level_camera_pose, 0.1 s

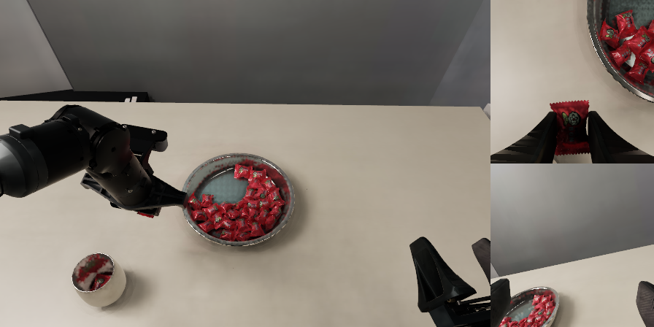R 253 356 178, -18 -1 98, 92 34 18, 100. L -162 468 314, 3 97 23, 98 2 -22, 24. Camera 581, 1 75 66, 100 -1 0
R563589294482499598592534518100 L459617328503597523598502478024

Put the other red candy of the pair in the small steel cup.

L453615320504598518597501475000
